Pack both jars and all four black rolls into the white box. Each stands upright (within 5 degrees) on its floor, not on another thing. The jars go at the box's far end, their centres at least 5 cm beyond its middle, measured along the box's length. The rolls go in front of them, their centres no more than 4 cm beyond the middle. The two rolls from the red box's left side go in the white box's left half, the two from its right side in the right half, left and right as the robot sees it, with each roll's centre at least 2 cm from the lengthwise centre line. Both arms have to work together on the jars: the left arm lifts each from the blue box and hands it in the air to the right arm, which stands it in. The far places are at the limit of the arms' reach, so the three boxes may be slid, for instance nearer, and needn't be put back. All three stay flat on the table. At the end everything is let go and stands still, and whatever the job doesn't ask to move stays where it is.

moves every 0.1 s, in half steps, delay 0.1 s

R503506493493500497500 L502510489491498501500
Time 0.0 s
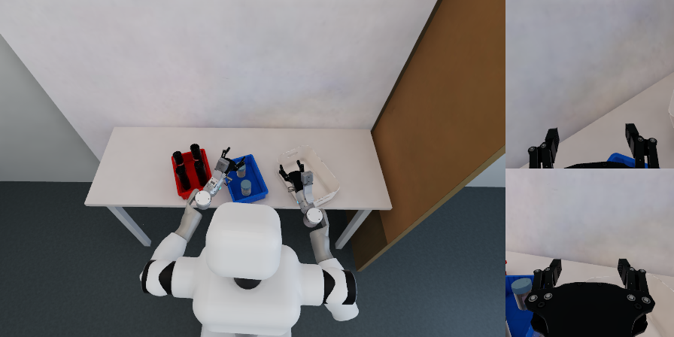C556 R544760430471494596404501471073e580768288 L485755440549496587585525454073e416764310

R505514487485498493500 L504520478485494503500
R512524472475496486492 L508536455473490504500
R515532462467494481492 L511550439462486505500
R516534457463494479489 L517554427455484502500
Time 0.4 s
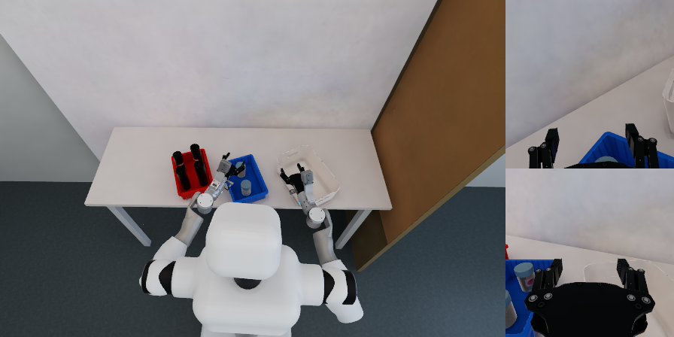C556 R545765426470509595405503469069e584767286 L485762435543511590587521456073e417765306

R518534456461492479493 L518554424455482502500
R518534453460490477490 L520554425457482501500
R521532456461492476493 L519554426456480499500
R518528460465492478491 L518550429457480498500
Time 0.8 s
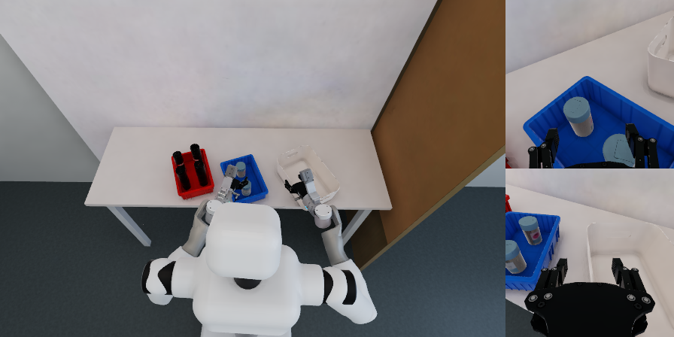C556 R548774416468542585408507462056e593762285 L487774420529541586593510464073e425769299

R515526462466490480494 L519548433459480497500
R510520473474492484494 L514536451469484497495
R507510483484494487500 L510524466479488498495e539502492
R501504492491496494500 L503510483490494497500e508500501
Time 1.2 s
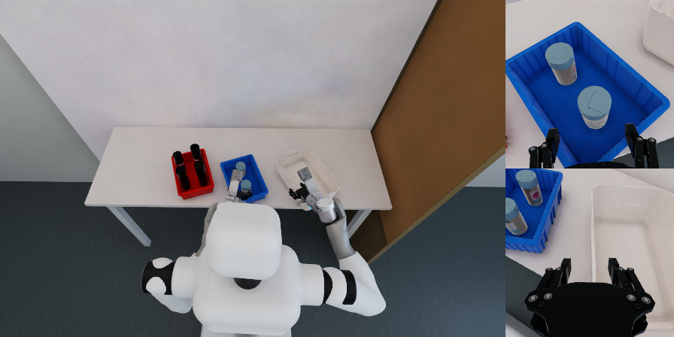C556 R552780409471563572411510455048e599758290 L489783408519562576597501475070e440771293

L502500496
hold
hold
hold
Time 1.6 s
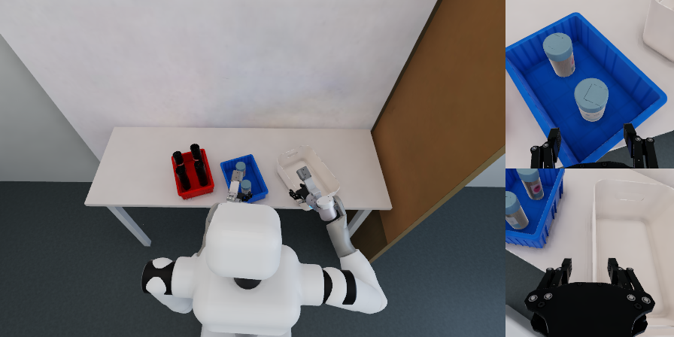C556 R552780409471565570412510454047e600758292 L490784407518564575597500476068e441771293

hold
R496510512 L502508510
R493520525 L508516521
R487532541 L513532540
R484540550 L518542553e483496559
R485538545501500502478 L519544555e479494564
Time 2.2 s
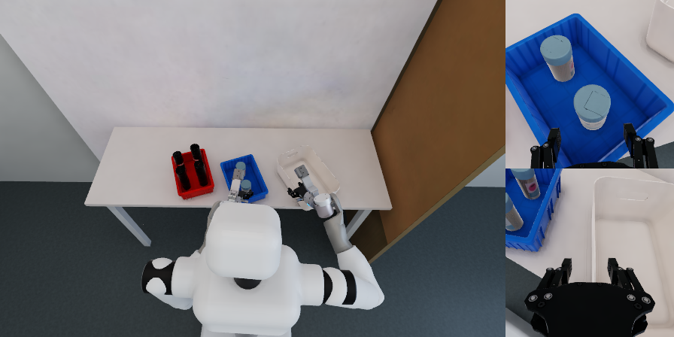C556 R550785414471566570412510454047e598758296 L492789412519564575597499476068e441771297

R487528534501500502478 L514542554
R493516517500500500461e503494518 L512534541
R496506508500500500473e509492509 L509526530
R501500502502500499486 L507514517498500501466e486494529
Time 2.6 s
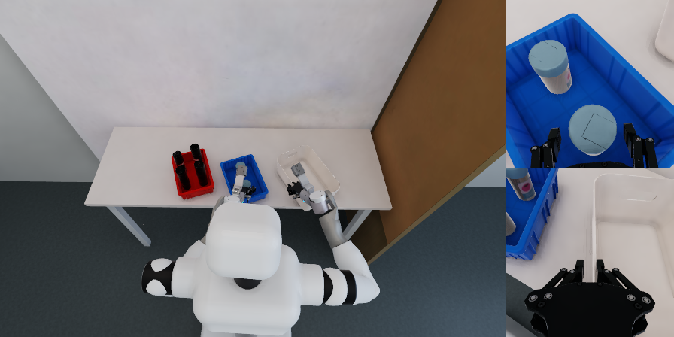C556 R548790420471565570412510454009e596759301 L494796422518564575597500476068e438770307

L506506508498500501466e482494523
L501500504502502503476
L503500500501500502487
L502500499500500500487
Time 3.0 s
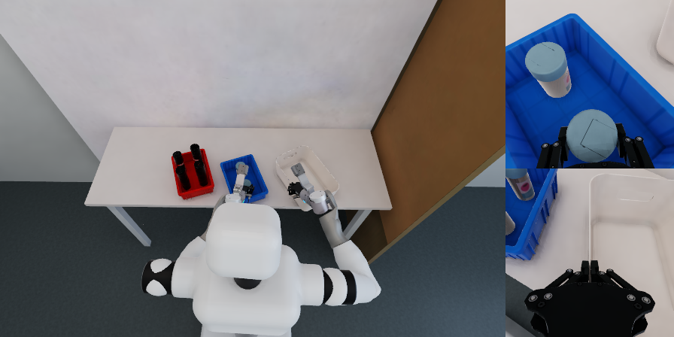C556 R548790420471565570412510454002e597758301 L494797423518564575597500477048e436769310

L502500499500500500487
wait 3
R485500506500502500499 L502484496
R468500510500506500499 L504468492
R437500515500510500499 L508450487500510497490
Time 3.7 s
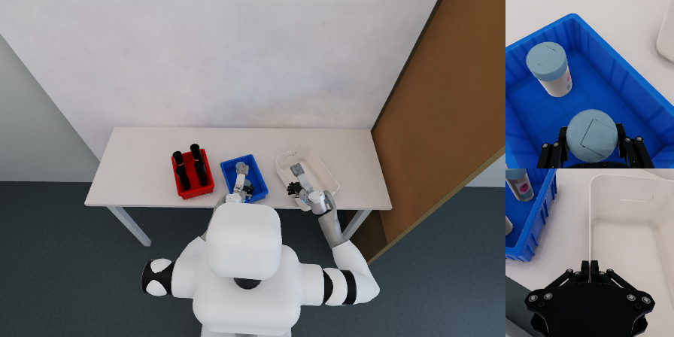C556 R547790420472565571411511456002e594760302 L494796423517564575597501477048e436769310

R418500519500512500499 L507442485500518497490e457490523
R406500519500510503499 L502438489502526499490e434482534
R409500520500512503499 L503436490504534502490
R428500516498510501499 L503446490504536502490
